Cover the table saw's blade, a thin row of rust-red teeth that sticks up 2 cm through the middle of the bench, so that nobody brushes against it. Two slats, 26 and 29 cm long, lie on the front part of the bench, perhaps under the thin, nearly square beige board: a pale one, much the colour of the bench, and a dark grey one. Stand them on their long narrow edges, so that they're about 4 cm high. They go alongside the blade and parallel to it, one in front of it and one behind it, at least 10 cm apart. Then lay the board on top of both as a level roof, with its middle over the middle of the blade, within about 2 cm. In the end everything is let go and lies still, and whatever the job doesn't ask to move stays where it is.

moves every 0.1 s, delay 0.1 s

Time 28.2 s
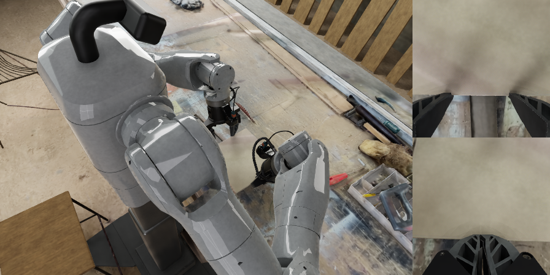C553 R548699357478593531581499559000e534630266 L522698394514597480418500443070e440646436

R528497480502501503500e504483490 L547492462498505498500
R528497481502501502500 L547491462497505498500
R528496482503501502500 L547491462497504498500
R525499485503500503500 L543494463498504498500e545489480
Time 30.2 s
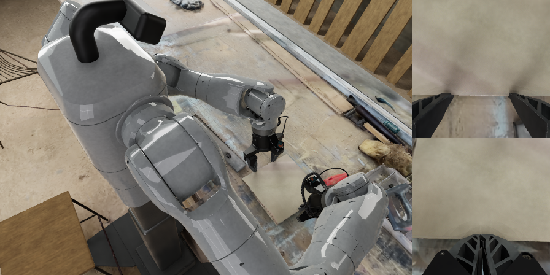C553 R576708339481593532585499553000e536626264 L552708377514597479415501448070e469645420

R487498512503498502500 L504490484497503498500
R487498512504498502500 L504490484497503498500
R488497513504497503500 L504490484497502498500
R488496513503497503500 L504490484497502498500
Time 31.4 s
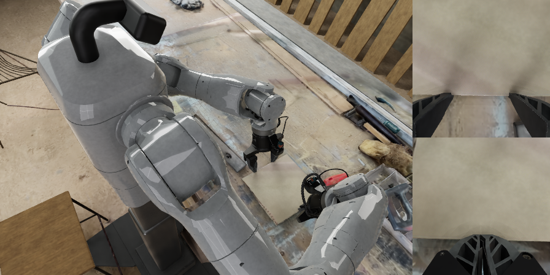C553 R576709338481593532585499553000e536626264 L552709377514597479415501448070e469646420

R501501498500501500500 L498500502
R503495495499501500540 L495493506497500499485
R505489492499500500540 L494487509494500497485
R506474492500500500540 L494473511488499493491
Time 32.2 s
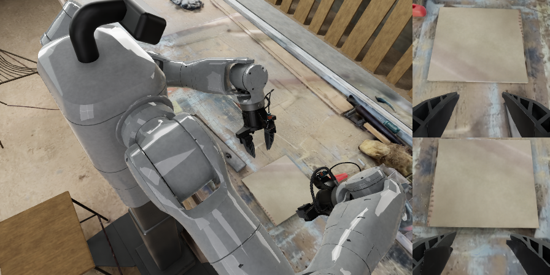C553 R576695336479592533585500552068e537618260 L548694383526586455416497446055e455648428

R463487518503502501500 L500481532482488502500
R449498523503501503500 L501485533481487504500
R446501525504501503500 L501486535481486504500
R442502527505500503500 L500486535480485505500
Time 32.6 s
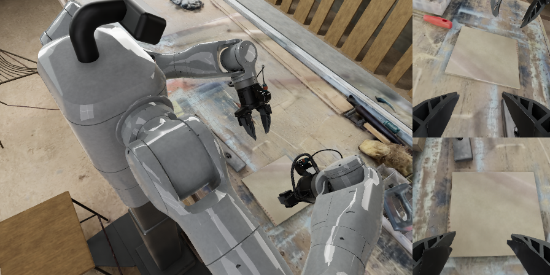C553 R561690345479590539587499549069e535613255 L548685395533571438426479436055e448648432

R443502526504501503500 L500486535480485505500e490496509
R443501527504501504500 L499487534482486506500e491494511
R442501529505501504500 L499489535485486508500
R441501529505501504500 L497486528488485510500
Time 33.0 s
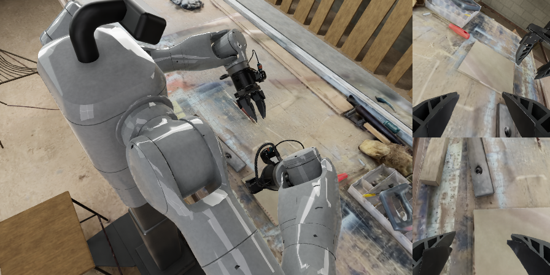C553 R540691356478586545588499547069e531616254 L548680408541556428442455432055e444647435

R441501529506501504500 L493486524491485513500
R441500530506501504500 L490485520494486516500e478463540
R441500529505501504500e477540511 L489485518495486518500e475434561
R442500530506501504500e475540514 L483489522497484524500e477417564
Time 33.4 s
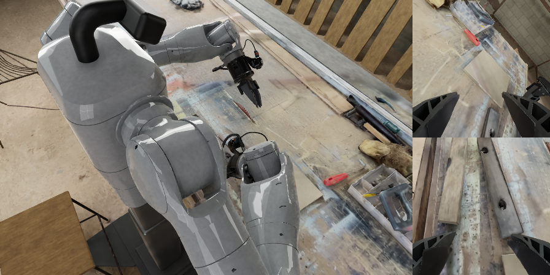C553 R515692369476582552590498544069e524630258 L547673416547553429464438430055e440641441

R442500530506502505500 L478490526496481529500e480409558
R451505526504501504500 L473491532495477534500e483404550
R460509525503500503500 L469490536494475537500e486405541
R475517523 L467490540493473539500e488409532
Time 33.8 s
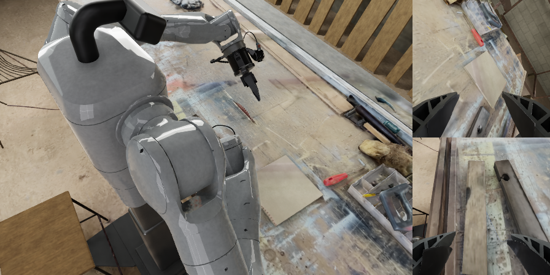C553 R498693378474577558591499542069e517642263 L546668418546557432482431430055e438624453

R484522521 L466488542493472539500e490415523
R491521517 L467488540494474536500e491428516
R493517514 L470487535495477532500e493440510
R496509508 L477490525497484523500e495459505
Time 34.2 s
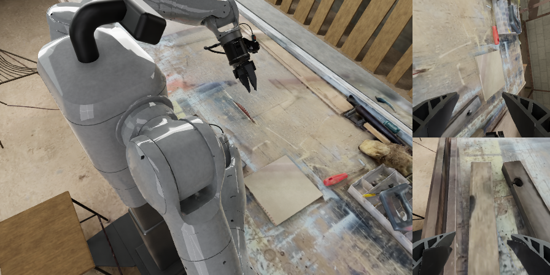C553 R491702387473577558591500542069e512649270 L539665427540567438525427437055e436604460

R499503503e495503502 L486493515499492512500e497476502
L496497506
hold
L501499498
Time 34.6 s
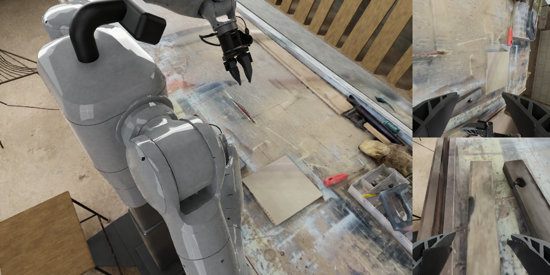C553 R491703387473577558591500542069e511651272 L535663431537571440538429440055e435596461

L501499498
L501498498
L501499499
hold
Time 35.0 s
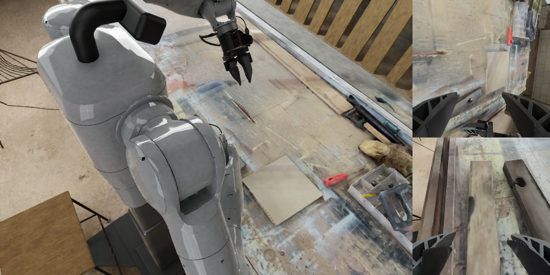C553 R491703387473577558591500542069e511651272 L535663431537571440537429440055e435596461

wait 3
R499501500
R499502501
R499503502
R499503502
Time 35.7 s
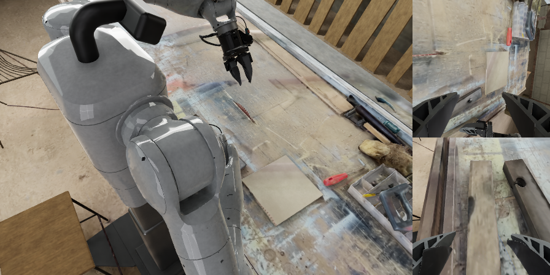C553 R491703388473577558591500542069e511651272 L535663431537571440537429440055e435596461

R499502502
R499502502
R499502503
R500503503
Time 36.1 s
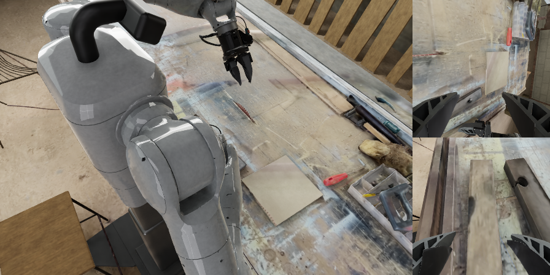C553 R490704388473577558591500542069e511652273 L535663431537571440537429440055e435596461

R500503503500499500500
R500502502
R499501502
R498502502
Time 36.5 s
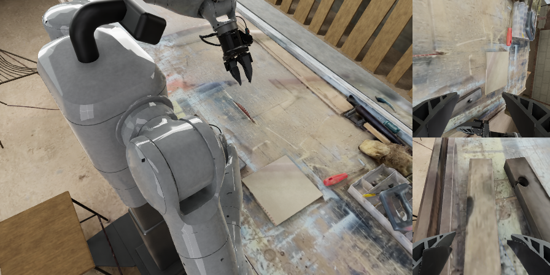C553 R491705389473577558590500543069e511652274 L535663431537571440537429440055e435596461

R498503502
R499503502
R500502502
R500502502501499500500
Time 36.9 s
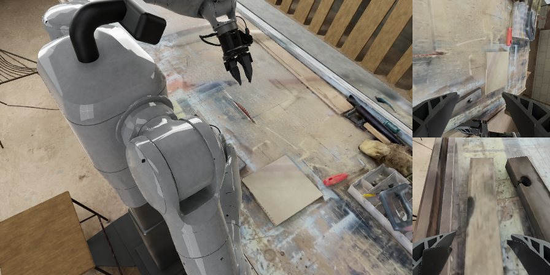C553 R490706390472577558590500543069e510653275 L535663431537571440537429440055e435596461

R499502503e494503502
R499503502e494504503
R499503502
R500502501
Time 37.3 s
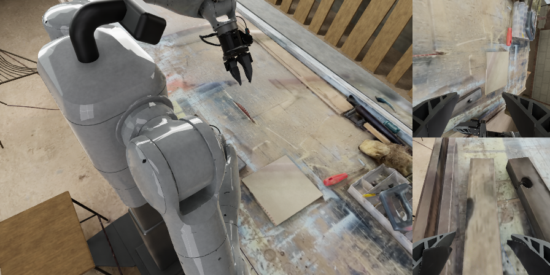C553 R490707391471576558590500544069e509654275 L535663431537571440537429440055e435596461

R499502501
R499502502500499499500
R499503502
R499503503
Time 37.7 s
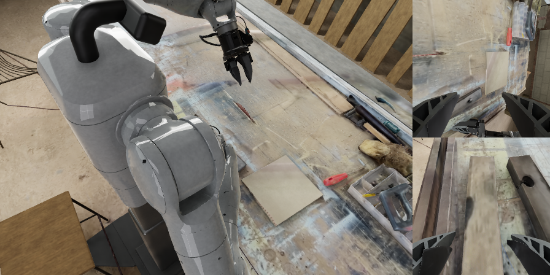C553 R490708391472576558590500544069e509654276 L535663431537571440537429440055e435596461

R499502502
R499501501500500500460
R500500501500500500460
R500500500500500500460
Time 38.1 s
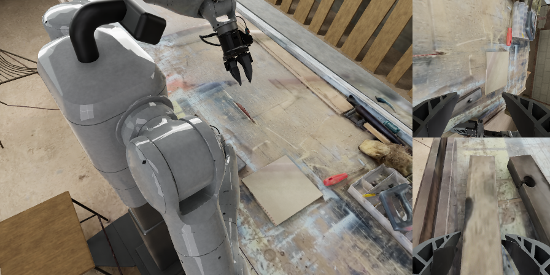C553 R489709392472576558590500544049e509654276 L535663431537571440537429440055e435596461

R500500500500500500460
R500500500500500500460
R500500500500500500460
hold
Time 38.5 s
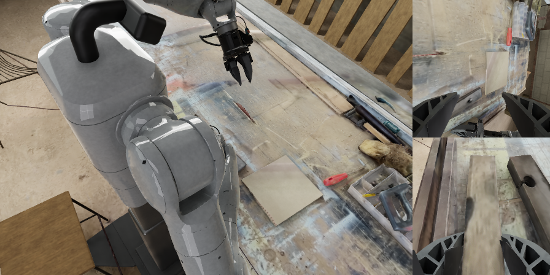C553 R489709392472576558590500544041e509654276 L535663431537571440537429440055e435596461

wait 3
R500489500 L501500498
R501477500 L501500497
R508469501499502504490 L501501495
R517468500498505506490 L500502494
R531474500497509509490 L500502493
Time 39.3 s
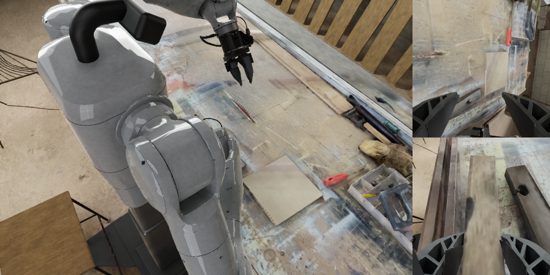C553 R491700391469577557590505542041e511654277 L535663430537571440537429440055e435596461

R538479499496511513490 L500503493e504492500
R548486499495514515490 L501503492e505491500
R550488500495515517490e503503508 L500502494
R546490501496517516490e525487497 L501501494
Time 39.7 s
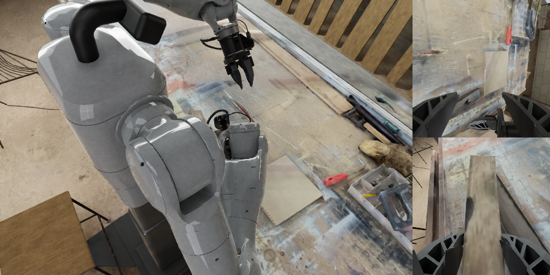C553 R505693390462573557593527527041e514653278 L536665427537571440537429440055e436595461

R541490503498519514490 L501501493
R536494500497521512490e523481486 L501501493
R532496502498523510490e504491488 L501501493
R522495504500523507490 L501502493e505493500
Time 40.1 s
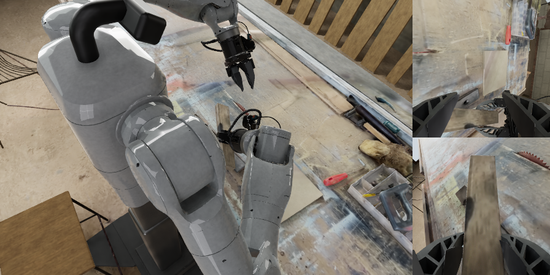C553 R519689392465567565589546500041e520649276 L536665425537571440537429440055e437594461

R515495505501523507490 L501502493e505492500
R510493507502523508490e464515501 L500502494
R512494507502523507490e464513503 L501501493
R512493509504523507490 L501501493
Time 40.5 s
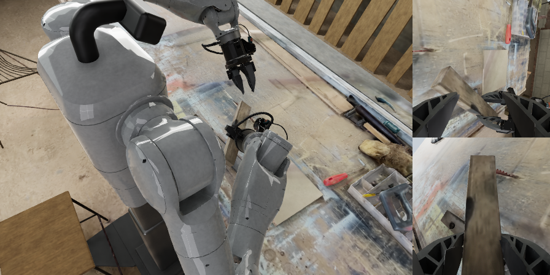C553 R528687395485564575578555469041e507654275 L537666422537571440537429440055e438593461

R512492509505524507490 L501501493
R512492509505524507490e468507506 L500502493
R512492509505523507490e476504504 L500502493
R511495508505521506490 L500502493e505494499
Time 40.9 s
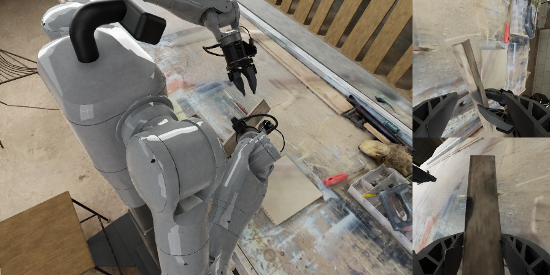C553 R534684398507559580557563448041e493658279 L538666420537571440537429440055e439592461

R509494510506521505490 L500502493e505493499
R507495508505518504490 L500501495
R505495507504514504490 L501501495
R503497503502508502490 L501500496
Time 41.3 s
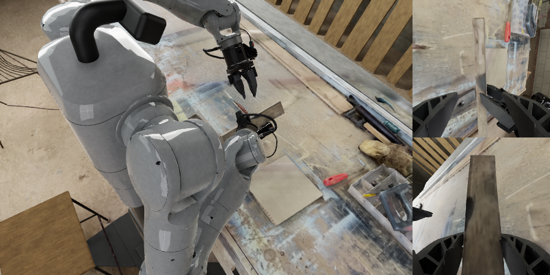C553 R538682401524555580541569440041e485659282 L538667418537571440537429440055e440591460

R499498502 L500500498
hold
hold
hold
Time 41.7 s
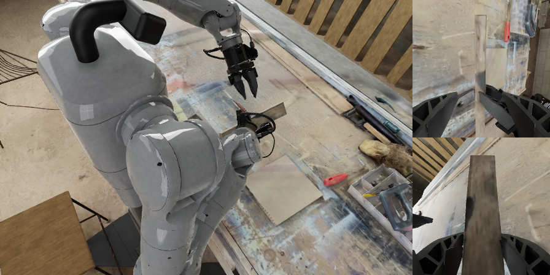C553 R538682402527554579537570439041e482660284 L538667418537571440537429440055e442592460

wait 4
L504507493500500500493
L508515487500500500493
L510523480
L512526479
L511525479
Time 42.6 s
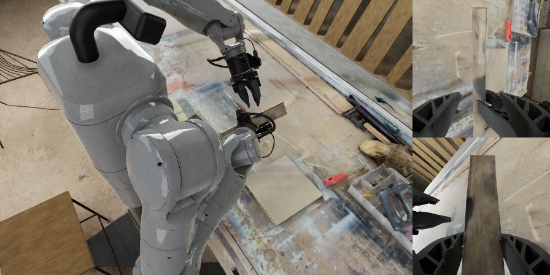C553 R538682402527554580537570439041e482660284 L543675411537571440537429440049e447594459

L510523482
L507516488
L504511492
L503506498500500500460
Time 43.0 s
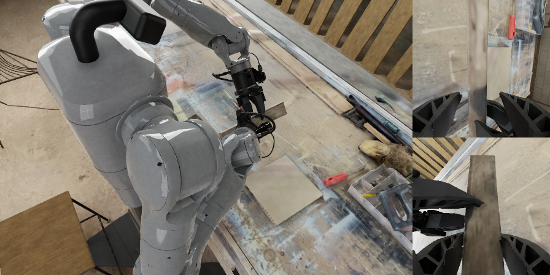C553 R538682402527554580537570439041e482660284 L546681405537571440537429440049e452598458

L501503500500500500460
L500501501500500500465
L500500499500500500481
L500500499500500500481
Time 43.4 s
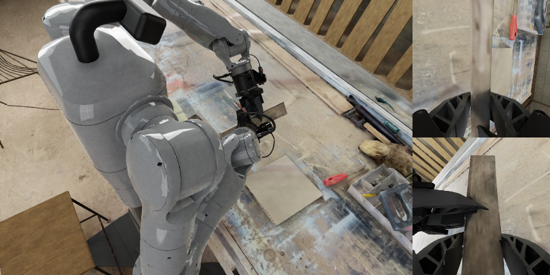C553 R539682402527554580537570439041e482660284 L546682405537571440537429439020e453598457

L500500499500500500481
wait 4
R500500500500499501531
R500500500500499501531
R502500500500500500526
R502500499500501499507
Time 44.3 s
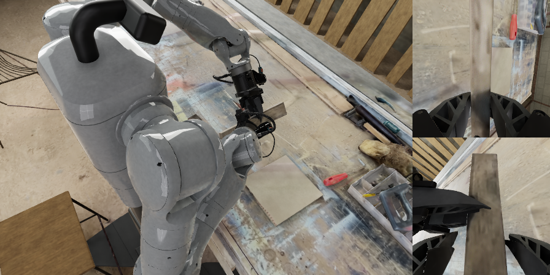C553 R538682402526554580537571440067e482660284 L546682405537571440537430439020e453598457

hold
hold
hold
hold
